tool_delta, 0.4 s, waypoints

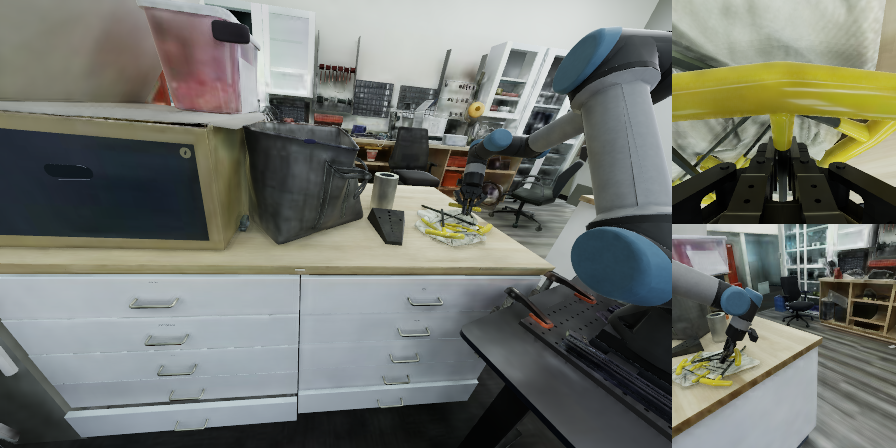R 568 328 864, -19 83 -53, 94 0 -34, 7. Camera 386, 4 45 89, 100 -9 0

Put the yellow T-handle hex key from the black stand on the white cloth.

R502503504500500500493
